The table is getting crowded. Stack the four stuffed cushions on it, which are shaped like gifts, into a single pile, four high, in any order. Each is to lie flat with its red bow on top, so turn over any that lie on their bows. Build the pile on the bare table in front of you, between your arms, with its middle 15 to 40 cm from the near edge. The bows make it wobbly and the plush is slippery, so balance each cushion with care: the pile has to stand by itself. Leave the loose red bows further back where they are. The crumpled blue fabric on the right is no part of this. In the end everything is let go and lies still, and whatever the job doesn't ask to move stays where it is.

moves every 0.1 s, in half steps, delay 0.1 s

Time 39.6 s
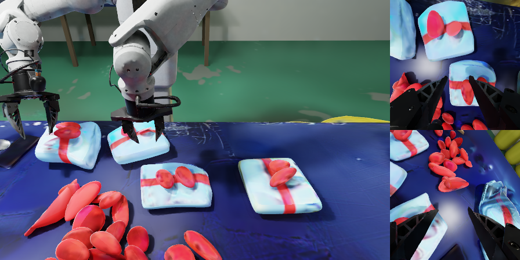C536 R392612396515584448440466428070e344557500 L466617395498599516598499517052e520511425

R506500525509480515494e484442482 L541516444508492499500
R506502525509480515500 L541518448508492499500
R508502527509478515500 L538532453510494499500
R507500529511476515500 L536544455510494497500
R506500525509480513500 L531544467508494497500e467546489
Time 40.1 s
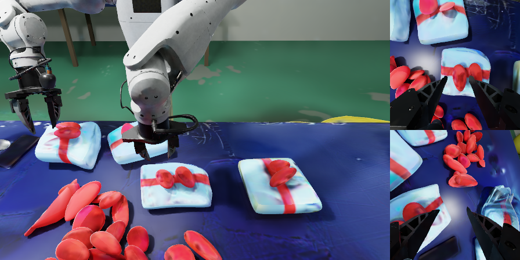C536 R394612403512590458459466416064e341546496 L475621381498597523597497522052e519520422

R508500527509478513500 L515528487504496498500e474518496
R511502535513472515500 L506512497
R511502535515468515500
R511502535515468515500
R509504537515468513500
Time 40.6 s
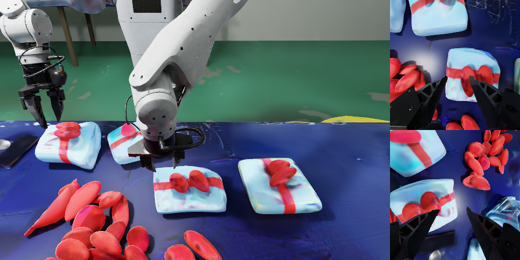C536 R396613411508595471485472405064e341540492 L478626378498597526597495525052e515525421

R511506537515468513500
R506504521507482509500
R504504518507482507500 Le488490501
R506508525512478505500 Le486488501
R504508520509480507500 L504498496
